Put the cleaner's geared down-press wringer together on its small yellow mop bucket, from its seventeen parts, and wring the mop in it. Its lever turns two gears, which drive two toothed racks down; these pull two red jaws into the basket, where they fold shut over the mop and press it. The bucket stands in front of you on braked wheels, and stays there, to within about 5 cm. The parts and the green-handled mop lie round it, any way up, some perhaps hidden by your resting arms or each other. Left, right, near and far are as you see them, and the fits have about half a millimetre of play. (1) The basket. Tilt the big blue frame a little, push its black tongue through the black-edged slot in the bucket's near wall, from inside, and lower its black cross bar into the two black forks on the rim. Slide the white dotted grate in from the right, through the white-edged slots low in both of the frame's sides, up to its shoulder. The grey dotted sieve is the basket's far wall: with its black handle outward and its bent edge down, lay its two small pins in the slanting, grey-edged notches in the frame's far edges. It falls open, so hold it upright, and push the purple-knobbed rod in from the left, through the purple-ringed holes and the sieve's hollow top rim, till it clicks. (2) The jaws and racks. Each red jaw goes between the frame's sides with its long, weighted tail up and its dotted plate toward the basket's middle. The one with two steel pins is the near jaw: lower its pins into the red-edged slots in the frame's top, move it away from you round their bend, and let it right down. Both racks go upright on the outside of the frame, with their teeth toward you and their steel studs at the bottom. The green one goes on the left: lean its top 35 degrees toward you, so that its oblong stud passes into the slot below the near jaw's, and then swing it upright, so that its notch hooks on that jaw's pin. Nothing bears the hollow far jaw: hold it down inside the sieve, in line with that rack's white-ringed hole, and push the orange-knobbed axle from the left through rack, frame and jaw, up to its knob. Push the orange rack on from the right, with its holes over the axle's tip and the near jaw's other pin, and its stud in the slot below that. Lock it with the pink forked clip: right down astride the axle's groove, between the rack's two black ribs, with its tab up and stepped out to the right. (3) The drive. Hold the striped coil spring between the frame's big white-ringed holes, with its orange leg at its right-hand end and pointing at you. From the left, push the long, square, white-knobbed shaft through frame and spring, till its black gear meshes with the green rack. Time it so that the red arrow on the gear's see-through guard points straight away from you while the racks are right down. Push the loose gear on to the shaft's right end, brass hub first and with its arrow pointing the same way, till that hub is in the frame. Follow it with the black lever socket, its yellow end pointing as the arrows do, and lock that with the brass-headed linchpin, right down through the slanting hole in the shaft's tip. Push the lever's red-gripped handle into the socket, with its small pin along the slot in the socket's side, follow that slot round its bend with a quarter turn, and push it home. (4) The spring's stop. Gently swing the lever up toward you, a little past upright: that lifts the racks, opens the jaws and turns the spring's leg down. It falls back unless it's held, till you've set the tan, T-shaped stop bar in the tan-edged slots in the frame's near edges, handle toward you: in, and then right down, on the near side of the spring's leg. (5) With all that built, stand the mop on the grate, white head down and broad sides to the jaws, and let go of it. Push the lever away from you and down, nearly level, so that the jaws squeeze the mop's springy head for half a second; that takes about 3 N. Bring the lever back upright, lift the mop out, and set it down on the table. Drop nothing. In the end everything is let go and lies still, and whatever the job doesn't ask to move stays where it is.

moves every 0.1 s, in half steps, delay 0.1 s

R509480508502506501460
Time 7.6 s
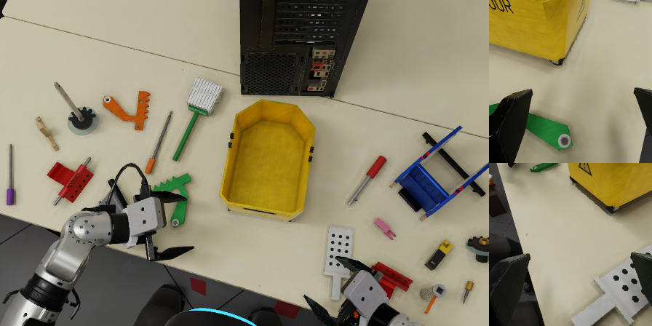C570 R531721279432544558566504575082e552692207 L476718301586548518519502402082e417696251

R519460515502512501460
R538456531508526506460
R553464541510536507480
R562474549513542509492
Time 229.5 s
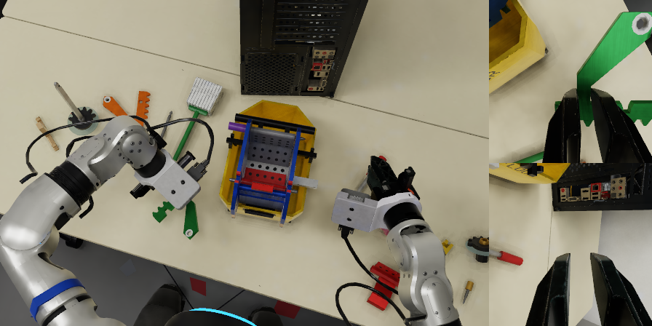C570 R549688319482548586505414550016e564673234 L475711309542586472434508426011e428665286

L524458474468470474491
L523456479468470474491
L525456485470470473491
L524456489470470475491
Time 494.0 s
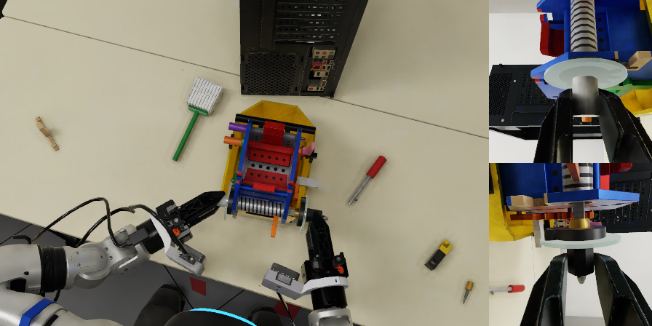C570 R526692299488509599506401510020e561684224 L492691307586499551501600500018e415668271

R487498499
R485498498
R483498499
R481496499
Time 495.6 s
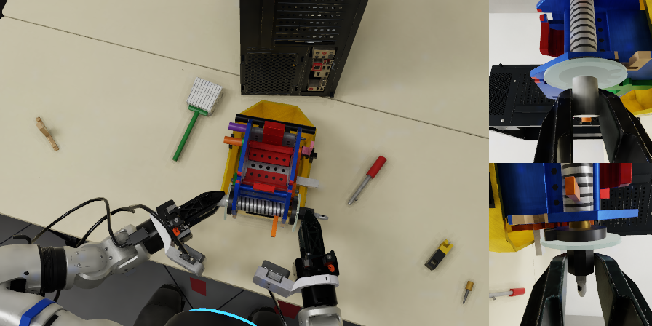C570 R523692300490509599506401510020e558690226 L492691307586499551501600500018e415668271

R489498499
R491498498
R491498498
R491498498
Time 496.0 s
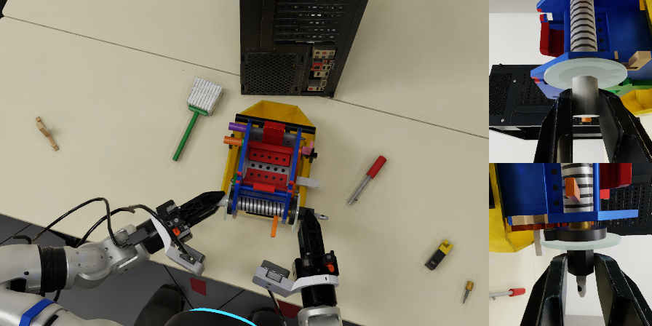C570 R523692300490509599507401510020e558690226 L492691307586499551501600500018e415668271

R491498498
R491498498
R491498498
R491498498
R491498498
R495498497
R501498498
R505498496
R512498497
R515498496
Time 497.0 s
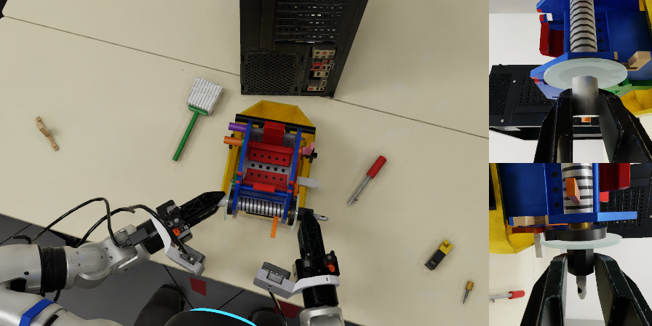C570 R523692299487509599506401510020e559689225 L492691307586499551501600500018e415668271

R520498496e502494477
R520500498e498498480
R519500501500506500490
R518500503499508498490
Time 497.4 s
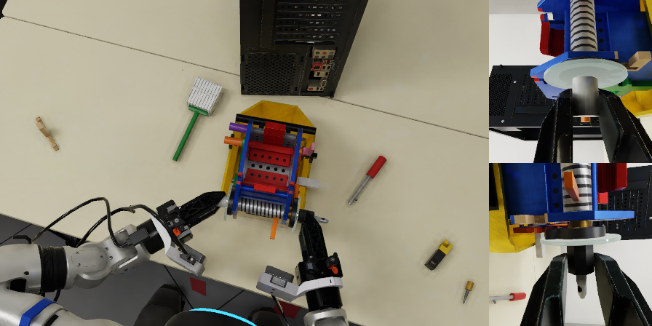C570 R523691298484509598507401510020e559687222 L492691306586499551501600500018e415668271

R518500503499508498490
R519500501501508498490
R517500501501508498490
R517500501501508498490
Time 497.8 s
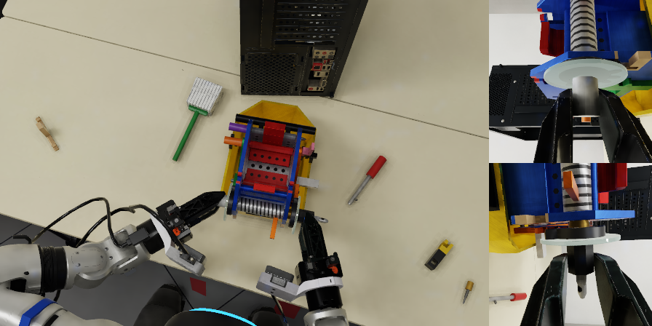C570 R523691298484509598508401511020e559688222 L492691307586499551501600500018e415668271

R515500502501508498490
R515500502501506498490
R515500502499506498490
R513502502
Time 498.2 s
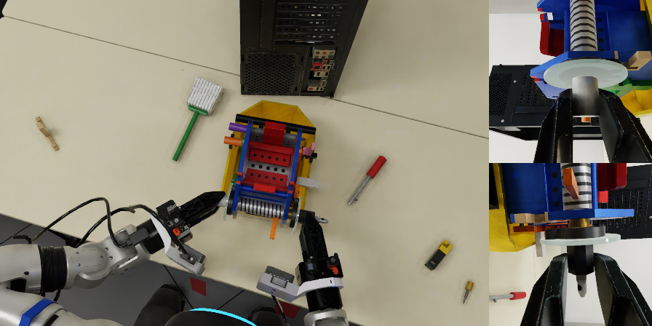C570 R524691298485509598507401510020e559688221 L492691307586499551501600500018e415668271

R509500504
R507500504
R507500502
R507500502
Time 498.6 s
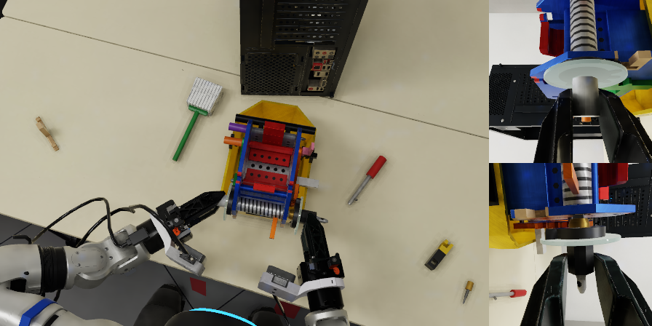C570 R524692298486510598507401511020e559687221 L492691307586499551501600500018e415668271

R507500502
R507500502
R507500502
R505500503
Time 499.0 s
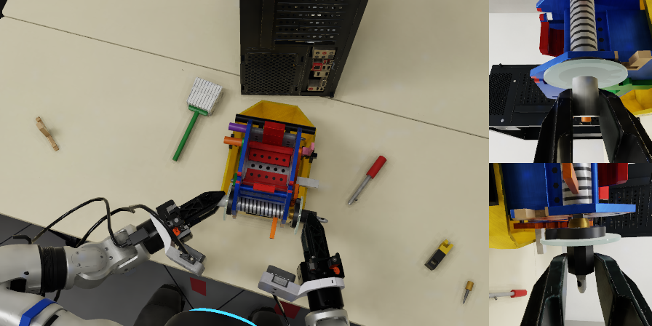C570 R524692298486510598507401511020e560687221 L492691307586499551501600500018e415668271

R507500502
R507500502
R505500503
R507502502
R507500502508498498490
R508500500512494497490
R507502502509496495490
R506506507505498495490
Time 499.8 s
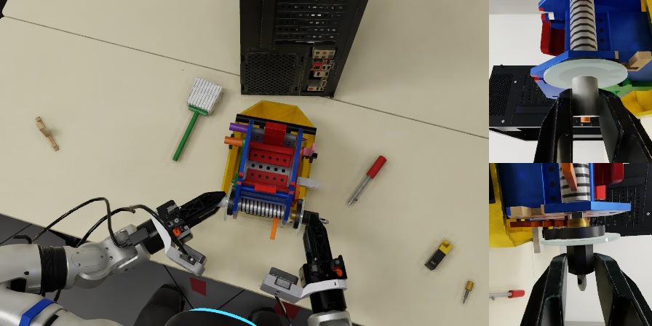C570 R525691298485507599508401509020e560686220 L492691306586499551502600500018e415668271

R498506507503496495490
R494506508503496495490
R492506509503496495490
R490508509e490522501
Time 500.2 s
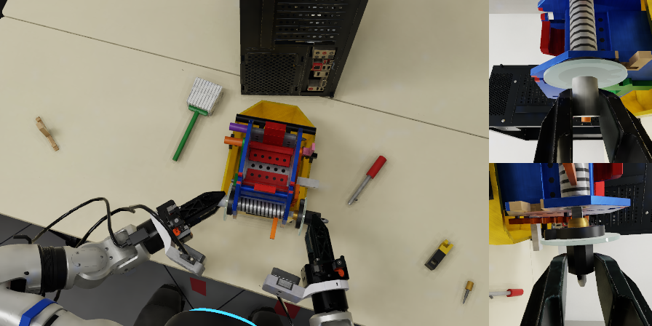C570 R526691298485507599508401508020e560686219 L492691307586499551501600500018e415668271

R490506507503498495490e487524499
R488504508503496495490
R483504507502494493490
R481506507503494495490
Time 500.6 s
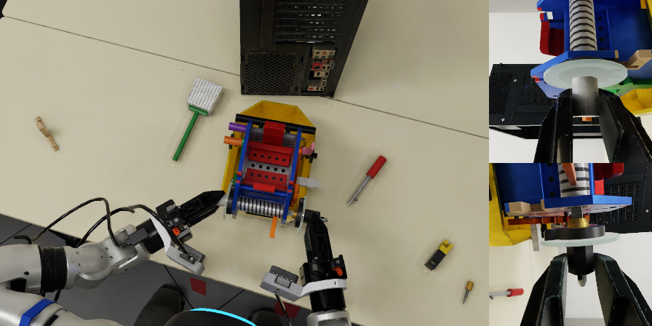C570 R525691298487506599508401507020e559688219 L492691307586499551501600500018e415668271

R479506506503494495490
R477508507501492496490
R479508506501492496490
R481506505501492496490e492512500
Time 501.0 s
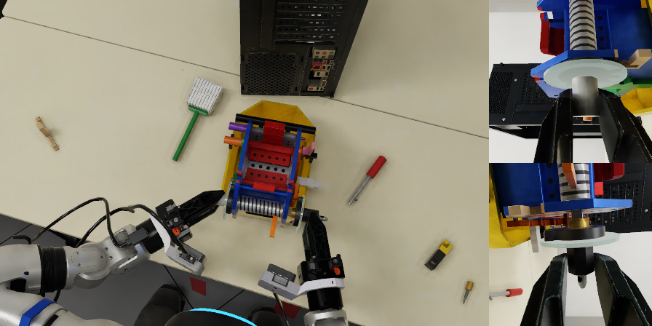C570 R525691299488506599508401507020e558690220 L491691307586499552501600500018e415668271

R483506505503492495490
R485504504502492493490
R485504504502492493490
R490506503501494496490
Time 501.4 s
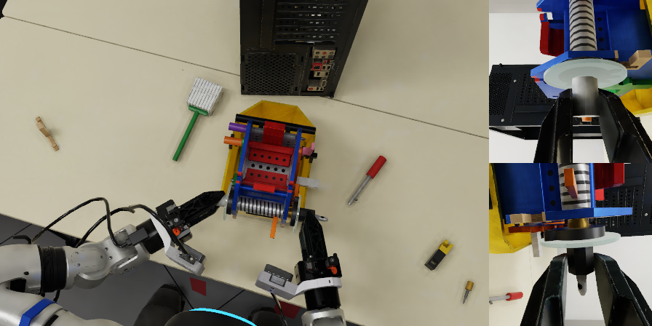C570 R523691299486505599508400507020e557691220 L492691307586499551501600500018e415668271

R494506502
R496506501
R498506499
R498504499
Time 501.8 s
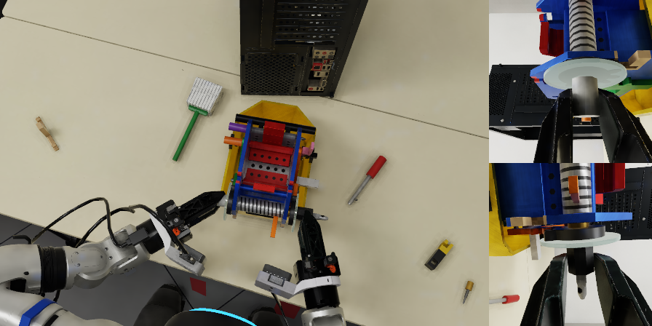C570 R523691299485504599506400505020e557691220 L492691307586499551501600500018e415668271

R498504499
R498504499
R498504499
R498504499
R498504499
R498504499
R498504499
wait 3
R504502499
R510502497
R514502498
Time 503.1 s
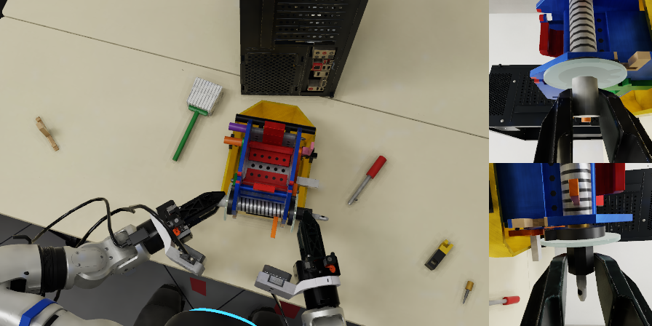C570 R523691299484505599506400506020e557691220 L492691307586499551501600499018e415668271

R520502498
R525502499
R529502500500508500490e499494482
R527502501500508500490e498500484
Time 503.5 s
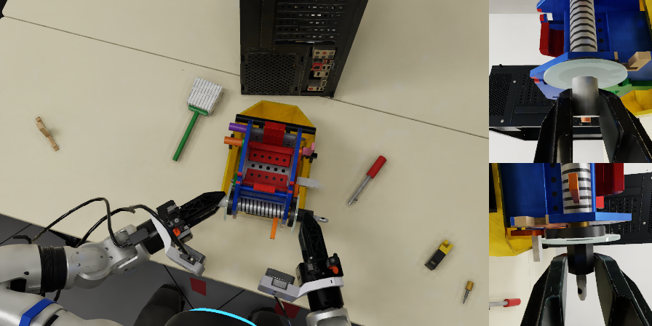C570 R523691298480505598506400506020e558689218 L492691306586499551501600500018e415668271

R523502502499510498490
R524502504499510498490
R522502504499510498490
R522502504499510498490
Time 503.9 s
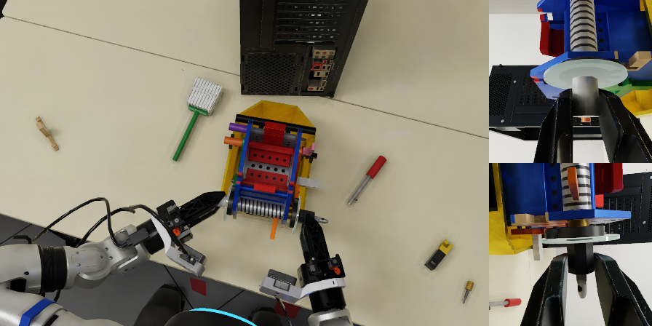C570 R523691298480505598507400506020e558689217 L492691306586499551501600500018e415668271

R522502504499510498490
R521502502499510498490
R520502503499508498490
R518500503499508498490
R516502504499508498490
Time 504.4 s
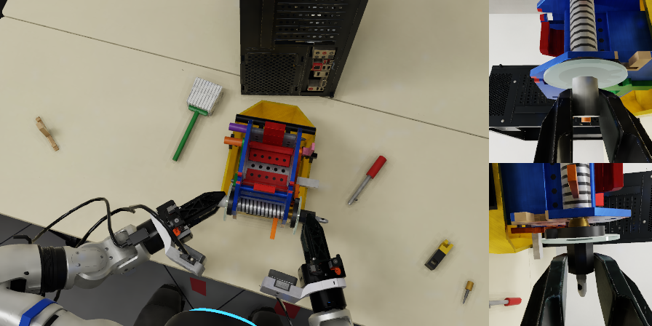C570 R524691298481505598507400506020e558689217 L492691307586499551501600500018e415668271

R513502502499506498490
R511500503
R509500502
R507500502
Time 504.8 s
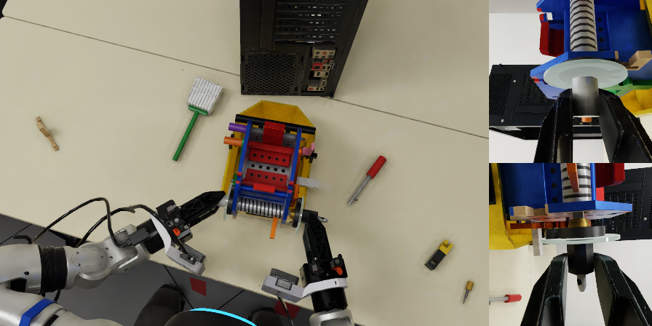C570 R525691298482505598507400507020e558689217 L492691307586499551501600500018e415668271

R506500500
R504500501
R504500501
hold
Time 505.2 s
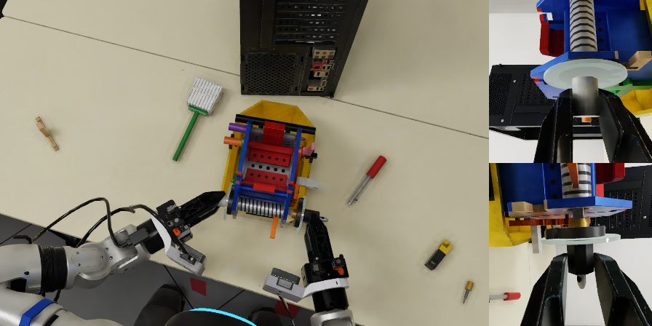C570 R525691298483505598506400506020e558688217 L492691307586499551501600500018e415668271

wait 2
R501502502504500499490
R501504502506498498490
R498504501
R496502499
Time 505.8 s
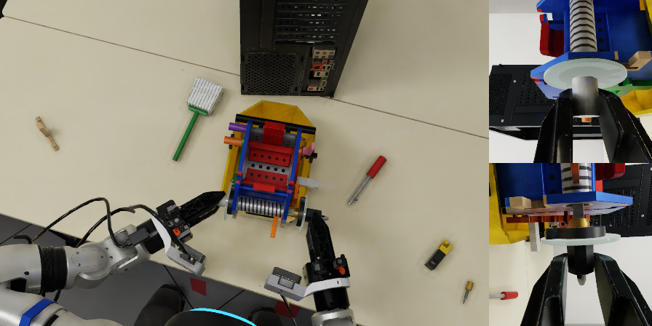C570 R526691299484503599505400504020e558689217 L492691307586499551501600500018e415668271

R489502499
R485502500
R483502499
R481504499
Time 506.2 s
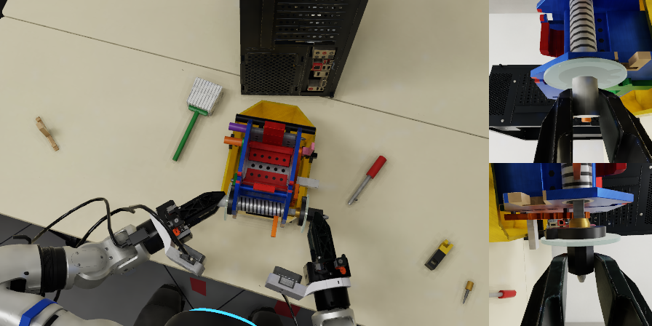C570 R527691299485502599505400503020e558689217 L492691307586499551501600500018e415668271

R477502498498494501490
R475502499499492502490e487520498
R472502497499492502490e485520498
R470502498499490502490
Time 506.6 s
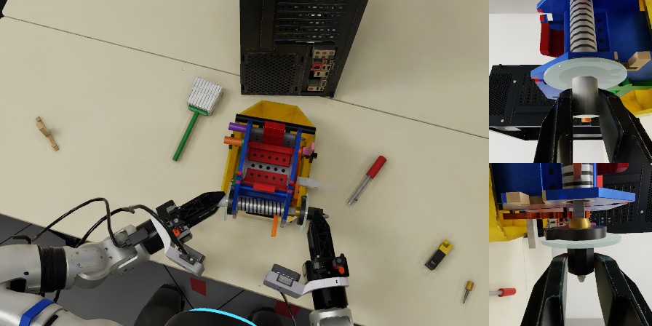C570 R527691299488502599505400503020e557691217 L492691306586499551501600500018e415668271

R466502499498488501490
R464502498498488501490
R463502496498488501490
R465502495499486502490
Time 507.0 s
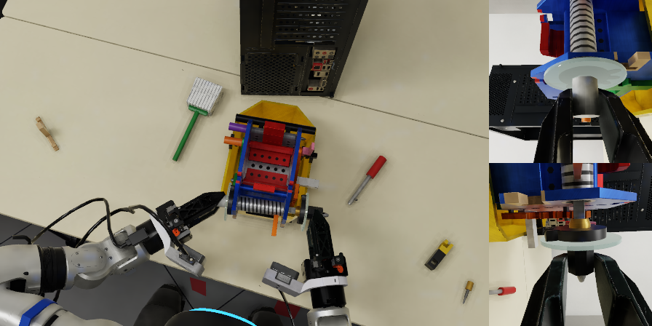C570 R527691300489502599504400503020e555693217 L492691306586499551501600500018e415668271

R465502495499486502490
R465502495499484502490
R465502495499484502490
R467502495499486502490
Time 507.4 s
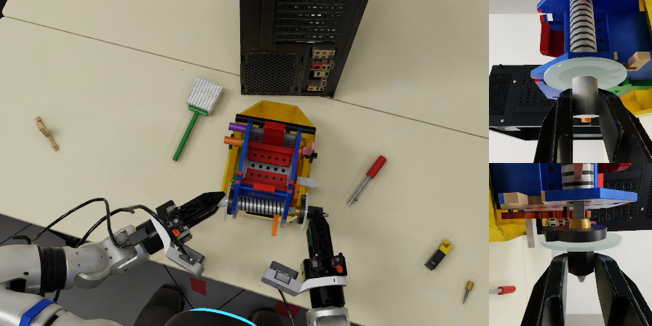C570 R526691300490502599504400503020e555693218 L492691306586499551501600500018e415668271

R469502494499486502490
R476502494499490502490
R478502496499490502490
R480502495499490502490
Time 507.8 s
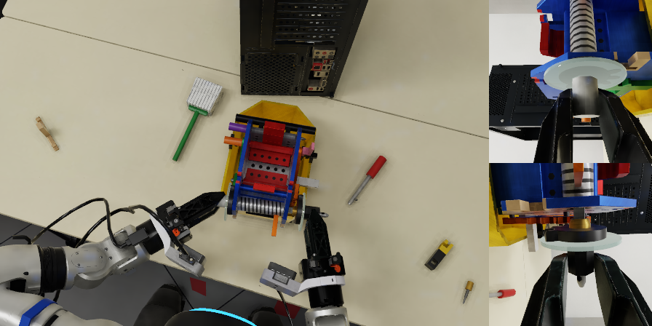C570 R525691300488502599504400503020e555693218 L492691306586499551501600500018e415668271

R482502495499492502490
R484500496498492501490
R484500496498494501490
R486500496498494501490e495506495
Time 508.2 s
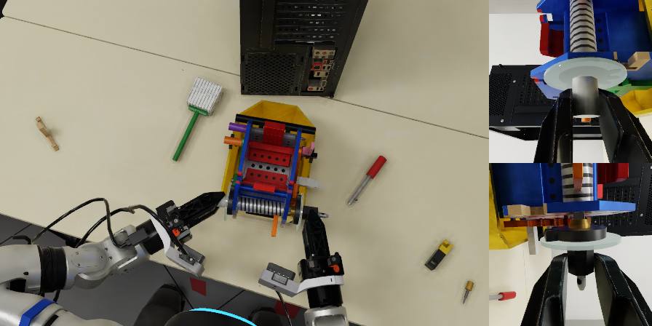C570 R525691300487502599504400503020e555693218 L492691306586499551501600499018e415668271

R489502497
R489502497
R489500497
R491500496
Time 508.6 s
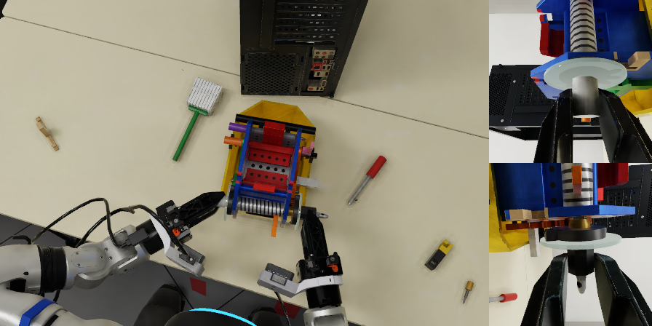C570 R524691300486503599505400504020e554694217 L492691306586499551501600500018e415668271

R493500496
R493502498
R493502498
R493502498
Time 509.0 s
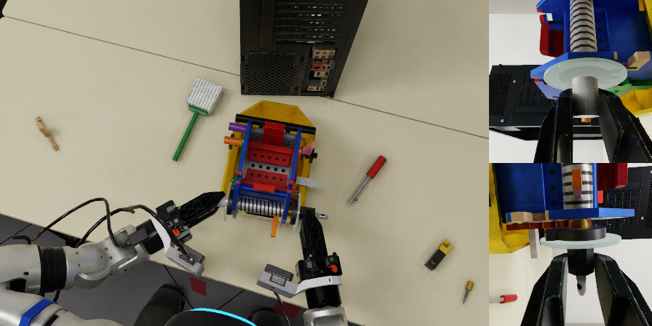C570 R524691300485503599505400504020e554694217 L492691306586499551501600500018e415668271

R495502497
R496500499
R496500499
R496502499
R496502499
R496502499
R496502499
R496502499
R496500499
R498500499502504499490
R499500498503510497490
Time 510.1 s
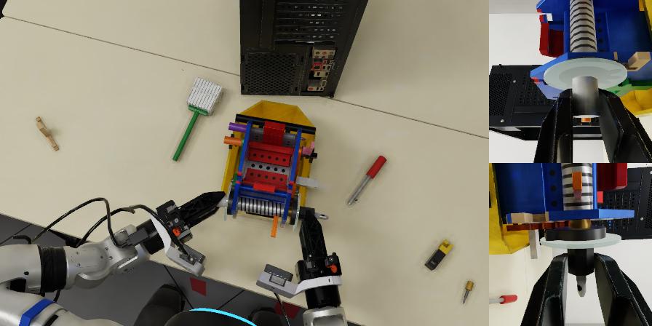C570 R523691300485503599505400503020e554694217 L492691306586499551501600500018e415668271

R499500498503510497490
R500500500501506498490
R504500501
R502500501
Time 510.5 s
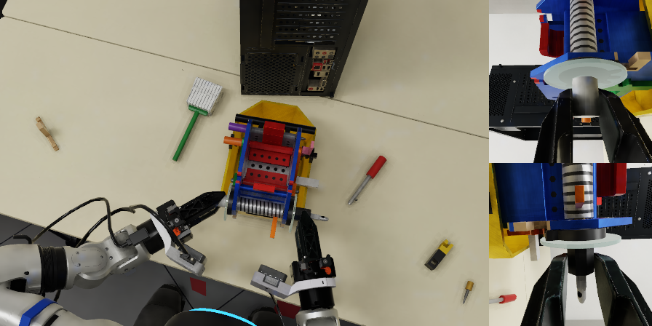C570 R522691299488502599504400502020e552697218 L492691307586499551501600500018e415668271

hold
Re493508496
Re493506496
hold
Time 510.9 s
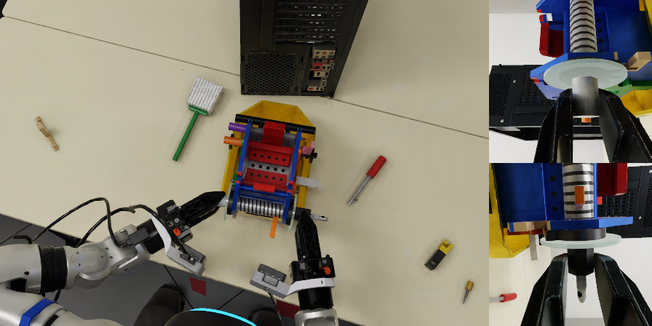C570 R522691299489502599504400502020e551697218 L492691307586499551501600500018e415668271

hold
hold
R506500500
R508500500
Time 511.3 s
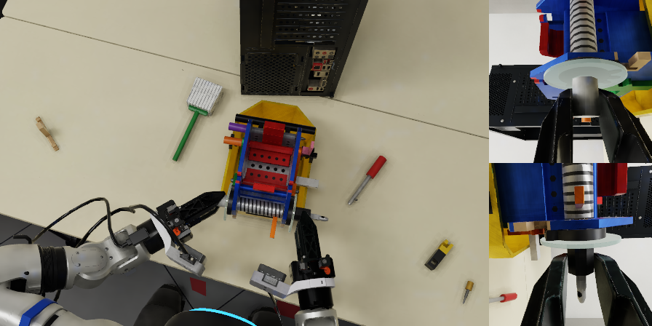C570 R522691299488502599504400502020e551698217 L492691307586499551501600500018e415668271

R508500500502502499518
R508502500500502500518
R511502501500504500514
R524504504500512500500
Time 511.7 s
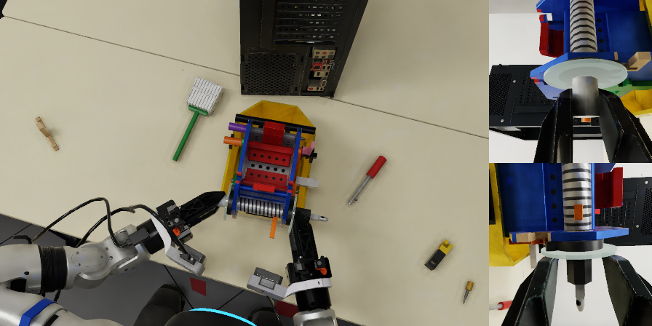C570 R520691299484501599503400502035e551697217 L492691307586499551501600500018e415668271

R524502504500512500500
R520502503500510500500
R513502501
R508500491
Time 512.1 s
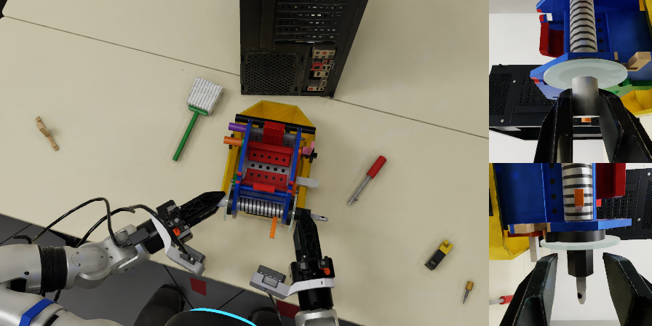C570 R522691299488501599504400502036e551697216 L492691307586499551501600500018e415668271

R506500484
R507496459
R507492438
R517514456492500494500
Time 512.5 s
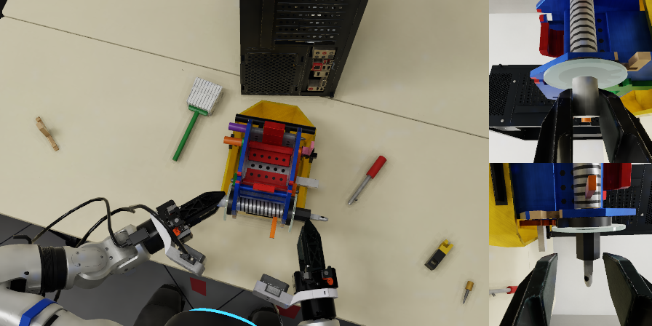C570 R524693294489504599503400504036e552695212 L492691307586499551501600500018e415668271

R522536490482500488500e506480477
R523542506480502489500e501496496
R529560513473504487500
R530566518471504485500
